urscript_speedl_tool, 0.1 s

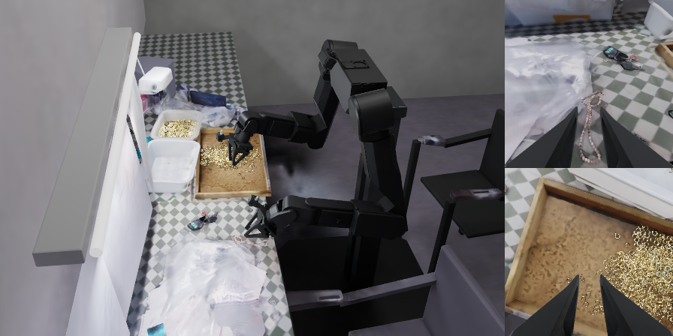R -73 1153 1738, -35 92 -17, -39 2 92, 31. L -13 1162 1339, -79 61 6, 7 0 100, 33. Camera 1216, 0 56 83, 100 0 0

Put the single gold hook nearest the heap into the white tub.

speedl(in_tool([-0.045, -0.032, 0.010, 0.17, -0.61, -0.18]), a=5) # right
rq_move(174) # right
speedl(in_tool([-0.052, 0.003, -0.024, -0.17, -0.10, 0.12]), a=5) # left
rq_move(169) # left
